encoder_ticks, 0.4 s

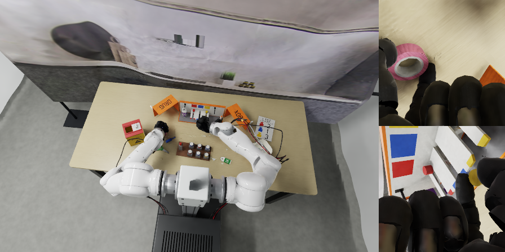R joints -51 -58 23 -77 -122 -16 -18, 522 -39 73, 57 -16 -81, -35 -93 -6, 13, tips -32 -152 183, -17 -167 180, -25 -129 97, -21 -133 86, 2 -125 79. L joints 87 -53 -58 -95 83 7 -28, 447 241 11, 0 1 -100, 100 9 0, 36, tips -40 124 202, -19 168 197, -20 121 109, -9 124 99, 0 122 84. Camera -181 10 1372, 46 3 -89, 10 -100 1
1466,1393,2311,1167,665,1869,1842,13,-32,-152,183,-17,-167,180,-25,-129,97,-21,-133,86,2,-125,79,3041,1448,1390,967,2997,2124,1726,36,-40,124,202,-19,168,197,-20,121,109,-9,124,99,0,122,84

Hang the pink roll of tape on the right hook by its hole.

1467,1402,2314,1169,668,1876,1828,0,-32,-152,183,-17,-167,181,-25,-129,97,-21,-133,86,2,-125,79,3041,1448,1390,967,2997,2124,1726,0,-41,124,202,-19,168,197,-20,121,109,-9,124,99,0,122,84
